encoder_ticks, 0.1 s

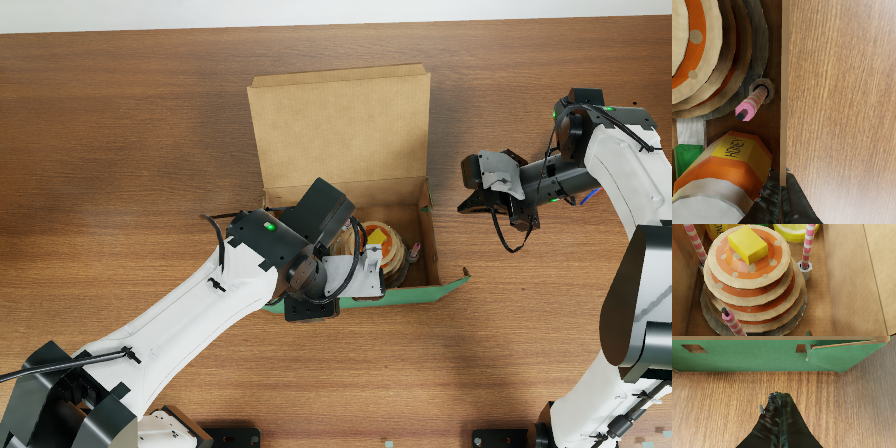R joints -5 108 78 -67 -48 -101, 332 -151 120, -2 74 -67, 100 5 2, 0. L joints -38 87 59 -54 10 48, 212 54 91, 2 -22 -98, -100 -7 0, 3. Camera 17 12 867, 36 3 -93, 0 -100 -3
1990,3281,2936,1290,1501,896,0,1619,3043,2724,1437,2156,2598,3

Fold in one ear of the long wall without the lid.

1919,3190,2833,1279,1491,856,0,1619,3043,2724,1437,2156,2598,0
